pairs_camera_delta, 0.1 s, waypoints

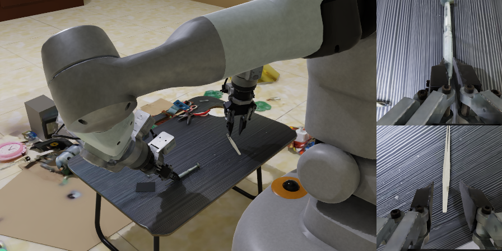R 139 22 1183, -6 76 65, 96 -13 23, 28. L -30 139 1055, 47 40 79, 71 36 -60, 8. Camera 658, 0 -87 -50

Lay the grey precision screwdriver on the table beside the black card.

R: position x=+1 y=+1 z=+4 rotation rx=+0.4 ry=-0.6 rz=-0.3 grip=-1 | L: rotation rx=-0.2 ry=-0.1 rz=+0.2 grip=-8
